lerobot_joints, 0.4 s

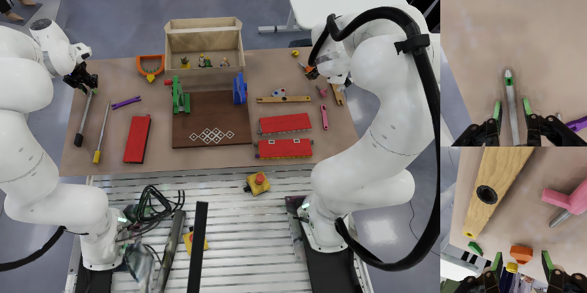R joints -9 13 6 -134 76 169 65, 587 -478 28, 51 16 -85, -60 77 -21, 64. L joints -7 13 18 -125 -5 140 19, 551 504 22, -1 0 -100, -5 -100 0, 34. Camera -193 -21 939, 43 -2 -90, -7 -100 -1
{"right_j1.pos": -9.4, "right_j2.pos": 12.9, "right_j3.pos": 5.8, "right_j4.pos": -133.6, "right_j5.pos": 76.4, "right_j6.pos": 169.5, "right_j7.pos": 64.7, "right_grip.pos": 78, "left_j1.pos": -7.2, "left_j2.pos": 13.0, "left_j3.pos": 17.7, "left_j4.pos": -125.2, "left_j5.pos": -5.4, "left_j6.pos": 139.9, "left_j7.pos": 18.7, "left_grip.pos": 41}

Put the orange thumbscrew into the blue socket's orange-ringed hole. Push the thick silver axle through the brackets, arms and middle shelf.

{"right_j1.pos": -9.5, "right_j2.pos": 14.4, "right_j3.pos": 6.4, "right_j4.pos": -132.4, "right_j5.pos": 78.9, "right_j6.pos": 170.1, "right_j7.pos": 62.9, "right_grip.pos": 29, "left_j1.pos": -7.1, "left_j2.pos": 13.9, "left_j3.pos": 17.5, "left_j4.pos": -125.3, "left_j5.pos": -5.8, "left_j6.pos": 141.0, "left_j7.pos": 19.0, "left_grip.pos": 0}
